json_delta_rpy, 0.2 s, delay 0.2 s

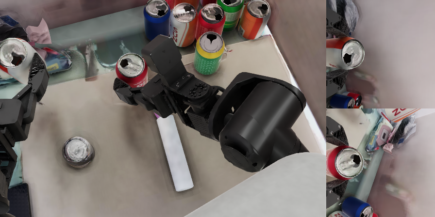R 508 5 155, 72 38 -59, 47 -88 0, 62. L 535 198 264, 94 -25 -25, -26 -97 0, 62. Camera 147 35 885, 33 -9 -94, -27 -96 0

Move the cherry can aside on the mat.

{"right": {"position": {"x": -16.3, "y": -12.7, "z": 25.5}, "rotation": {"roll": 0.2, "pitch": -1.6, "yaw": -2.2}, "grip": 0.24}, "left": {"grip": 0.23}}
